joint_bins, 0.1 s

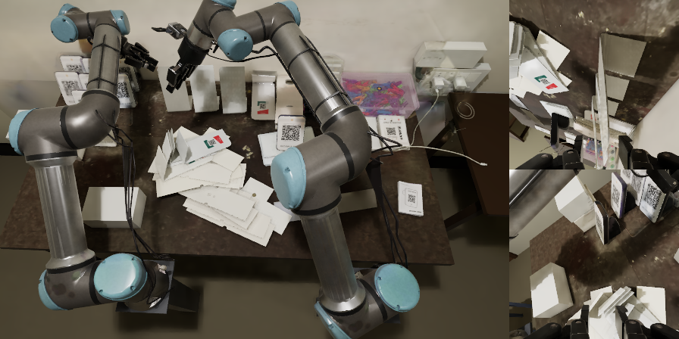R joints 119 -46 38 -85 -53 147, 552 279 326, -25 55 -79, 82 -31 -48, 31. L joints 100 -32 31 -61 -141 101, 763 419 209, -15 -82 -56, 94 5 -32, 41. Camera -107 -8 1055, 46 3 -89, 4 -100 -1

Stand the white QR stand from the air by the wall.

128 126 130 129 128 128 180 128 126 130 128 128 128 177
